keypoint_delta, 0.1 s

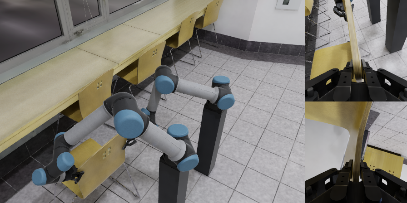R -199 1328 1196, -50 38 -78, 87 25 -43, 13. L -399 1206 901, 40 68 61, 62 29 -73, 13. Camera 1249, 0 62 78, 100 0 0

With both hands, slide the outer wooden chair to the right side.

R490499493511502494489496505 L494497487489497513505504493
